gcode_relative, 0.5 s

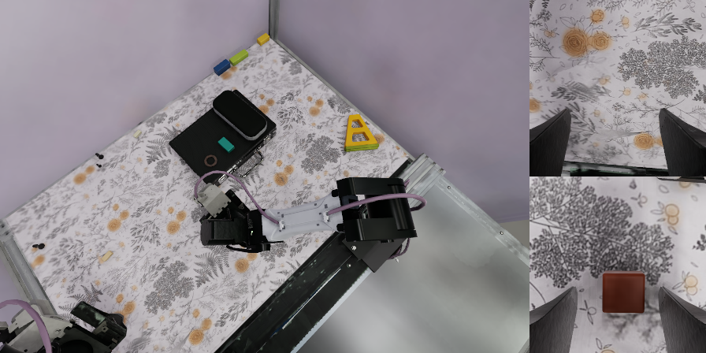R 321 2 21, 70 8 -71, 12 -99 0, 63. L 265 333 198, 54 6 -84, 10 -99 -1, 70. Camera 152 -10 765, 24 -20 -95, -66 -75 0

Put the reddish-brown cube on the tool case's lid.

T1 G91 G1 X-0.5 Y-0.2 Z-0.8 A0.2 B0.4 C-0.1 S59.7
T2 G91 G1 X0.0 Y0.0 Z0.0 A0.0 B0.0 C0.0 S70.4
